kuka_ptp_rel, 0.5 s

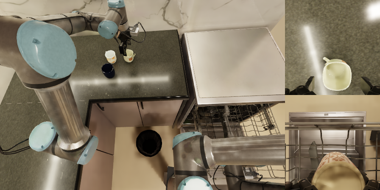R joints 8 -29 141 -206 -90 -92, 232 -591 616, 2 -7 -100, -34 94 -7, 80. L joints -96 -114 -97 -59 90 -92, 619 206 950, 0 0 -100, -100 -9 0, 88. Camera 33 -155 1662, 40 21 -89, 33 -94 -7

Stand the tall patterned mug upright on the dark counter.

R: PTP_REL {A1 0.02, A2 -0.63, A3 0.20, A4 0.44, A5 0.00, A6 0.02}
R: GRIP(39.1)
L: PTP_REL {A1 0.02, A2 0.25, A3 0.41, A4 -0.65, A5 0.00, A6 0.02}
L: GRIP(87.4)
